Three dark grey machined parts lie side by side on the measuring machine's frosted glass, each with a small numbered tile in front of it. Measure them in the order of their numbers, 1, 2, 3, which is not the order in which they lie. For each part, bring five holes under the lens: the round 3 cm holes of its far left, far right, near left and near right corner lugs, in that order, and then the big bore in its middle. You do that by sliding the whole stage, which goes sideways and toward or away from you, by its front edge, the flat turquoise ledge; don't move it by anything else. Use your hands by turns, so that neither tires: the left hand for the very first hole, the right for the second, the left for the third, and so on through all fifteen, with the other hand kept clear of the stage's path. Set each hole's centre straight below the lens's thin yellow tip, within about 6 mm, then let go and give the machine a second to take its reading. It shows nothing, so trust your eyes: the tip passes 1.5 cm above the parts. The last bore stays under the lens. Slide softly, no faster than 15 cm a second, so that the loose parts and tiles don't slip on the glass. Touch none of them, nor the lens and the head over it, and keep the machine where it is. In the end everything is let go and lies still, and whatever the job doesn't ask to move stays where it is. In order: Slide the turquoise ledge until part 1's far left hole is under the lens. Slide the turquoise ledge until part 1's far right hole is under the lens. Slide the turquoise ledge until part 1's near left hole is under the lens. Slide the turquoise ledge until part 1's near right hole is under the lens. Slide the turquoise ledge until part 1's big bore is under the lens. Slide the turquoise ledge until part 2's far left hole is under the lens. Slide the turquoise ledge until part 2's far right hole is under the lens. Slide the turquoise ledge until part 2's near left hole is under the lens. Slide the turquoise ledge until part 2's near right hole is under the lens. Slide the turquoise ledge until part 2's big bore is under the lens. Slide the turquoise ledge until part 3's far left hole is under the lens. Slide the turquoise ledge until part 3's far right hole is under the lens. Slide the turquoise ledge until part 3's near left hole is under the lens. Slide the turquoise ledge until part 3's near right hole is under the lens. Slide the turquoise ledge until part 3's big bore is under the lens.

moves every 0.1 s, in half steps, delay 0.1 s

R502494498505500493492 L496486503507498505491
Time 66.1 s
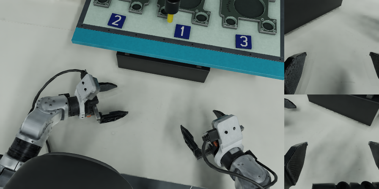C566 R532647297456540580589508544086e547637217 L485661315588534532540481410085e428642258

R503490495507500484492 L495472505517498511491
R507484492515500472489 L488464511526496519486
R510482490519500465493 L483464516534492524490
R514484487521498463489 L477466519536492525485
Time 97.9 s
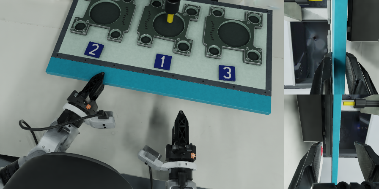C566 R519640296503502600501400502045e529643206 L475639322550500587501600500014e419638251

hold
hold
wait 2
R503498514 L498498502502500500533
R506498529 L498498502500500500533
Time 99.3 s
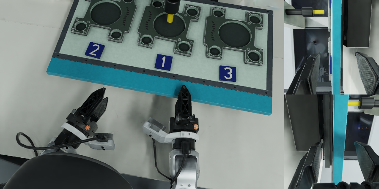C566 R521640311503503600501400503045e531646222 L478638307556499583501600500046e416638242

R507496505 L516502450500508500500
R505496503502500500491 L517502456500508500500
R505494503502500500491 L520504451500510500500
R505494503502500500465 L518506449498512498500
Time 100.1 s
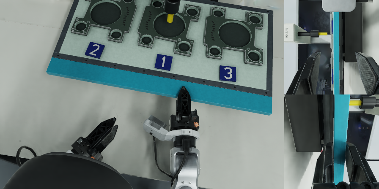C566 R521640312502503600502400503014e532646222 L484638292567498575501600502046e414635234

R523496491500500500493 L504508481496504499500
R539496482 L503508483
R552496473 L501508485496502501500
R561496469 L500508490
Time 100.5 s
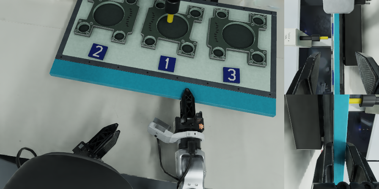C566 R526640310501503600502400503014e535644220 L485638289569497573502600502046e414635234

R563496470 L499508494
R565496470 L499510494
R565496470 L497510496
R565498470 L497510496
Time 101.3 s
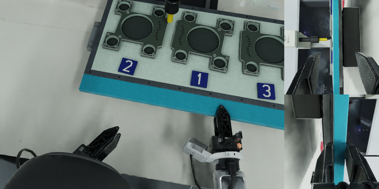C566 R544640300499503600503400503014e545635208 L485638288569498572502600501046e414635233

R575498468500506500490
R577498467500506500490 Le504500489
R577498467500508500490 Le504500489
R577498467500508500490
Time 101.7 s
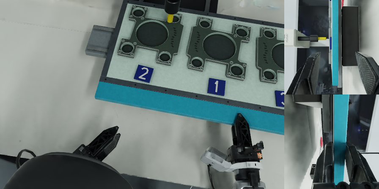C566 R554640295499502600503400502014e548629205 L485639288568499573502600500046e414635232

R573498468500508500490
R561496477500508500490
R553496479500508500490
R551496479500508500490
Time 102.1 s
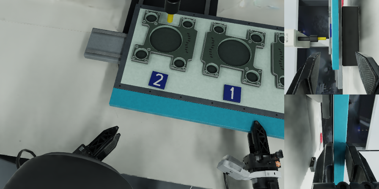C566 R561640291499502600503400502014e550626204 L485639288569499573501600500046e414635232

R549496481500508500490
R545496482500508500490
R541496483500508500490
R540496485500508500490
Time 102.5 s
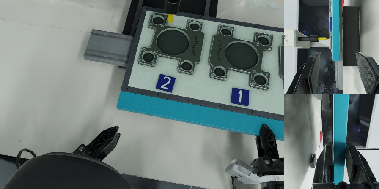C566 R565640289499502600503400502014e551624204 L485638288569499573501600501046e414635232

R538496486500508500490
R538496486500508500490
R536496484500508500490
R534496487500508500490
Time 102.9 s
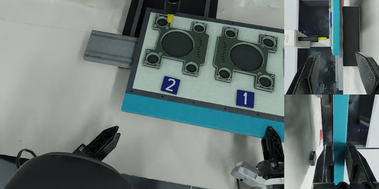C566 R567640288499502600503400502014e552623204 L485638288569499573501600501046e414635232

R530496488500508500490
R527496490500508500490
R525496493500508498490
R523496493500508498490
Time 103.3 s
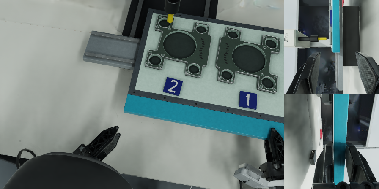C566 R568640288499502600503400502014e552622204 L485638288569499573501600500046e414635232

R523496493500508498490
R523496491500508498490
R521496494500508500490
R518496496500506500490
R514496499
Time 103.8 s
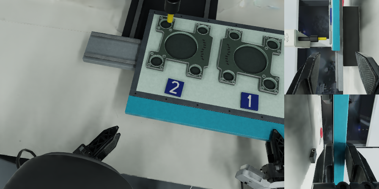C566 R570640287500503600503400503014e552622203 L485638288569499573501600500046e414635232

R510496500
R504498499
hold
hold
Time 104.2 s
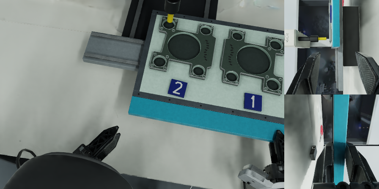C566 R571640287502503600503400503014e552622203 L485638288569499573501600500046e415635232

hold
hold
R498498500502500500533 L513500512
R498500500502500500533 L528500525
R484504493498494500524 L545500540
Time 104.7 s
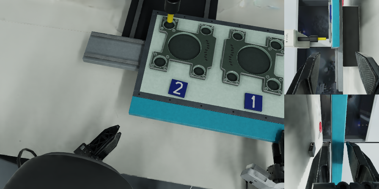C566 R574639286506501600502400501040e552622203 L487638291568498573502600501046e417637234

R476508485496492501505 L557504545
R481504486498494500500 L544506534
R472500481 L531510530
R458500474 L523508534
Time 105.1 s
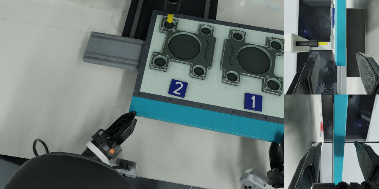C566 R571640283505502600503400502045e550621200 L495638297569499573501600501046e425643241

R435500473 L519502533
R420494478 L510502529
R437494491502494498500 L503500516
R434496498502494498500 L502498512
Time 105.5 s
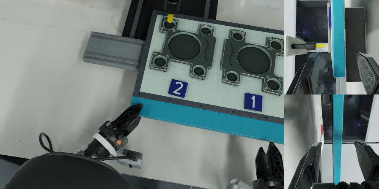C566 R561639278504501600503400501045e545621194 L498639302569500573500600500046e427645244

R424502498 L502498508
R428506497 L502496508
R423504502498494498500 L501494506502500498491
R415506504498494498500 L501494504502500498491
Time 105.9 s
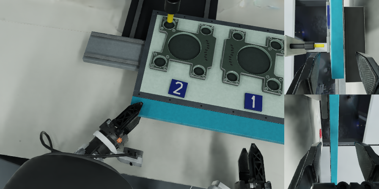C566 R552639278505501600502400501045e540623191 L498639302569500573500600500042e427645245

R423504502498494500500 L501494504502500498495
R423504502498492500500 L501494504502500498469
R421504502498494500500 L501494504500500498469
R421504502498494500500 L500498502500500500484
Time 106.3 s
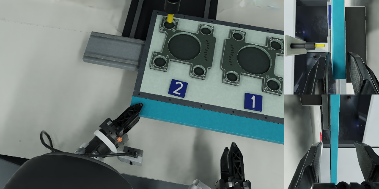C566 R541639279504501600502400501045e535625189 L498639303569499573501600500014e428645245

R429502503498492500500 L500498500500500500494
R439502501498492500500 L492498502500500500494
R447500499498494502500 L482498504500500500494
R455500499498494502500 L467498507
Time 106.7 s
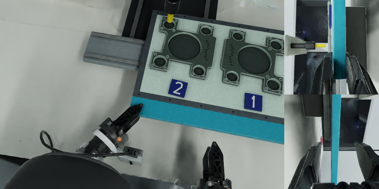C566 R533640279504502600501400502045e530628188 L497639303569499572502600500014e426644245

R459498498500494502500 L453498508
R463498500500494502500 L447498509
R467498499501494504500 L445498510
R473498498501494504500 L443498512
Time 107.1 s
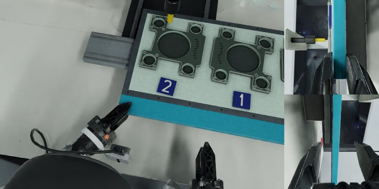C566 R530640279503502600501400502045e528628188 L489639304570499572501600500014e420640245

R477498499501494504500 L447498511
R478496501 L461498508
R480496500e485504499 L467498507
R480496500e485504499 L469498507
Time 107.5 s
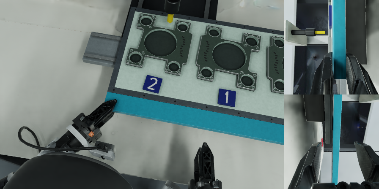C566 R530640279504502600502400502045e527628188 L482639305570499572502600500014e414635244

R484498499 L471498508
R492498500 L475498507
R494500499 L475498507
L477498507
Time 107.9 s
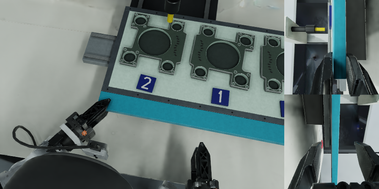C566 R528639279501501600502400501045e526629188 L479639306570499572502600499014e412633243

L479498506
L479498506
L479498506
L481498508
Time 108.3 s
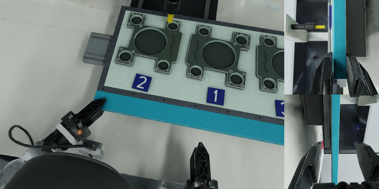C566 R528639278501502600502400501045e526629188 L476639306570499572502600499014e410631243

L485498507
L489498506
L489498506
L491498506
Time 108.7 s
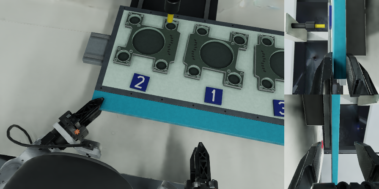C566 R528639278501502600502400501045e526629188 L476639306570499571502600499014e409630243

L491498506
L493498506
L493498504
L493498504
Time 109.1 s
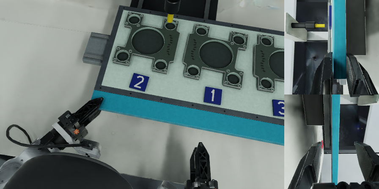C566 R528639278501502600502400501045e526629188 L475639306570499571502600499014e409630243

L495498503
L496500503
L498498502
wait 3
R503500516 L498500502500498500533
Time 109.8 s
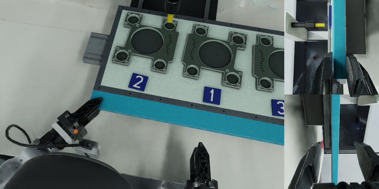C566 R528639278501502600502400501045e526630189 L475639307570499572501600500014e409630243

R504500530 L498500502500498500533
R507500552 L512504479498508498522
R509504563 L511506467496508499500
R508506560 L513504454498506500500
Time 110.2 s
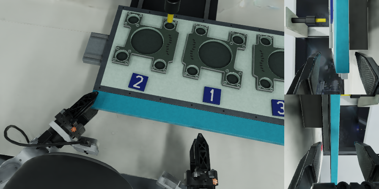C566 R528639286500501600502400501045e528634194 L473638307567499574502600500046e409630241

R508508547 L517502445
R507508533 L536500437500508500500
R507504523 L553500434500510500500
R505502513 L543502452500510500500
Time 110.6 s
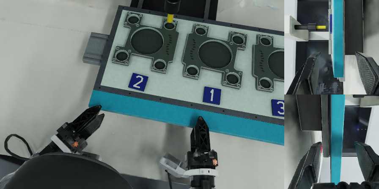C566 R529640293501502600502400502045e529640201 L478638298569498572502600500046e410631237

R504500509 L546504458498510500500
R504498507 L554506458498512500500
R503498505500498500491 L558504457498514500500
R503498504500498500491 L551506461498514502500
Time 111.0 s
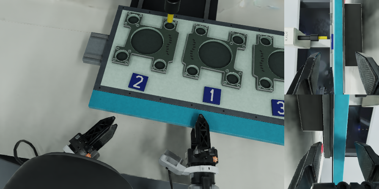C566 R529640294501503600502400503042e530640202 L486638292572497569502600501046e414635235

R503496504502500500465 L542508467496512503500
R503496505502502502469 L537506470496510501500
R503496504502500500483 L529508473496510501500
R500498502502500500493 L526508476496510501500
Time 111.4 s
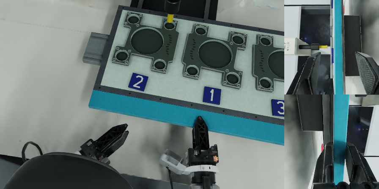C566 R529640294501503600502400503014e530640203 L491638289575498566502600501046e417638234

R509498506500500500493 L522508477498510500500
R517496513500500500493 L520506477498508500500
R532496524 L514506481496506501500
R545496531 L511504485496506499500
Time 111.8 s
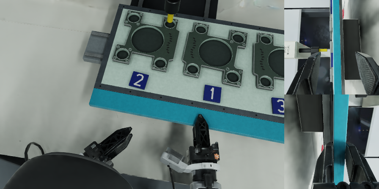C566 R530640296498503600503400503014e532641205 L493638288576498565501600502046e418638234

R556496535 L509504486496506499500
R563496536502506498490 L509504486496504499500e506502489
R563496536502506500490 L510502488e506504489
R565496535502506500490 L506502491
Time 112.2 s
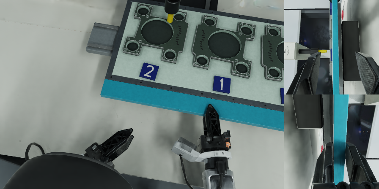C566 R538640303497503600503400503014e538641211 L493639287577499564502600500046e418638234

R565496535502506500490 L503500495
R567496537502506500490 L504500497
R569496537500506500490
R566496533500508500490
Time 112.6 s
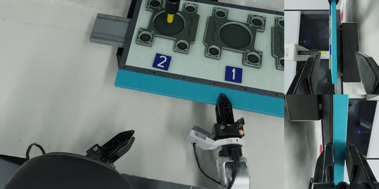C566 R545640309497503600503400503014e543640218 L494639286577499563502600500046e418639233

R554496521500508500490
R547496519500508500490
R546496517500508498490
R546496515500508498490
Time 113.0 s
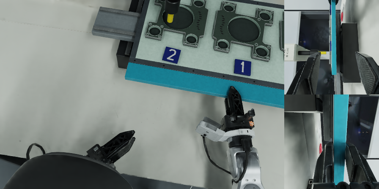C566 R550640313496503600503400503014e546639222 L494638286577499563502600500046e419639233

R541496512500508500490
R539496510500508500490
R537496511500508500490
R537496509500508500490
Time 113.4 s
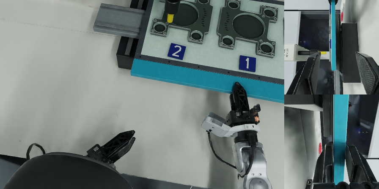C566 R553640316496503600503400503014e547638225 L494639286577499563502600500046e419639233

R537496509500508500490
R537496509500508500490
R534496507500508498490
R529496504500508500490
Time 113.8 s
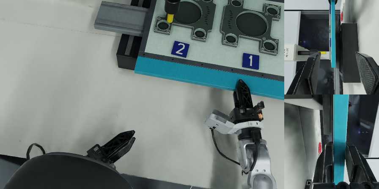C566 R555640317496502600503400503014e548637227 L494639286577499563502600500046e419639233

R527496501500508500490
R525496501500508500490
R523496501500508500490
R523496501500508500490
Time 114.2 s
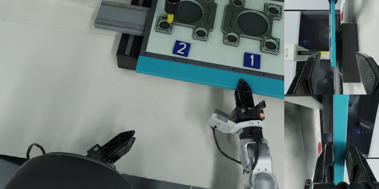C566 R556640317496502600503400502014e548637227 L494639286577499563502600500046e419639233

R522496499500508498490
R520496500500506500490
R516496499
R512496499
